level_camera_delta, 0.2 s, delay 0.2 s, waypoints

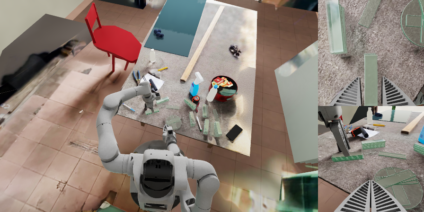R 80 1259 575, -11 53 84, 99 0 14, 0. L -39 1276 738, 13 99 4, 30 0 -95, 43. Camera 1323, 1 85 52, 100 -2 0

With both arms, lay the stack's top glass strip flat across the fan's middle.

R501500499 L500506499501499499501
